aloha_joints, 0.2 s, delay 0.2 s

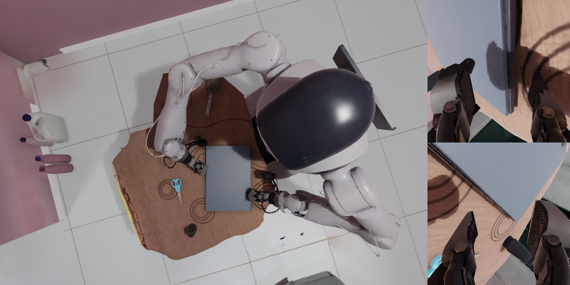R joints -18 -65 -16 -60 -148 14 -53, 373 -26 87, -28 64 -71, -36 62 70, 55. L joints 111 -39 -54 -107 153 -7 -9, 220 209 35, 57 -39 -72, -60 41 -69, 52. Camera 301 -39 1398, -3 -5 -100, -87 50 0
[1.944, -0.679, -0.946, -1.869, 2.669, -0.114, -0.162, 0.43, -0.307, -1.135, -0.274, -1.039, -2.577, 0.250, -0.919, 0.45]

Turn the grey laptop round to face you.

[1.942, -0.680, -0.946, -1.868, 2.670, -0.114, -0.162, 0.43, -0.354, -1.173, -0.289, -0.971, -2.597, 0.290, -0.893, 0.44]
